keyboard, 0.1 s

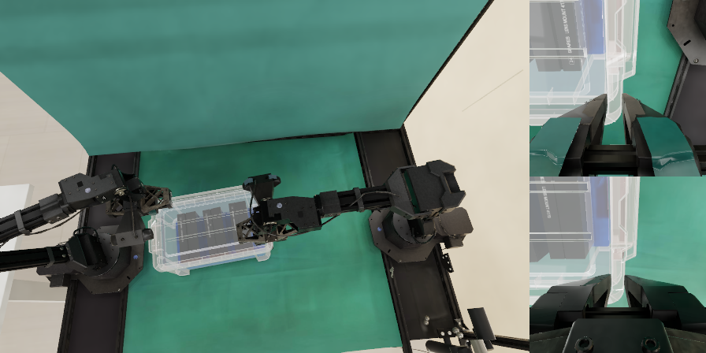R 1 789 165, 0 100 0, 98 0 18, 12. L -316 788 233, -1 100 -2, -98 -2 -18, 12. Camera 985, -1 92 39, 100 1 0

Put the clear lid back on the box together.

R> f2 x11 L> f2 x12
